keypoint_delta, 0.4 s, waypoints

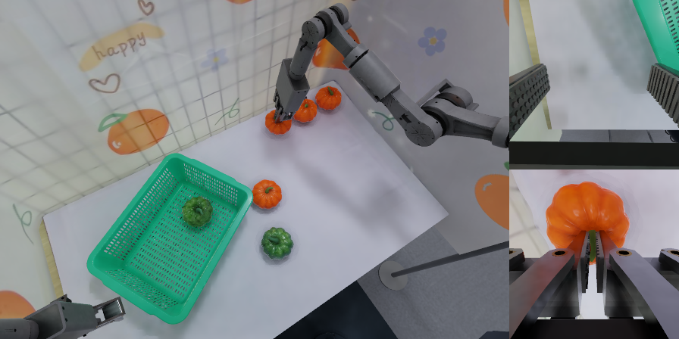R 73 698 530, -13 99 10, 26 13 -96, 5. L -305 632 -24, -1 100 0, 86 0 50, 81. Camera 775, 0 89 45, 100 0 0

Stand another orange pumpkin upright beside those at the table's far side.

R499507501500500496497499504
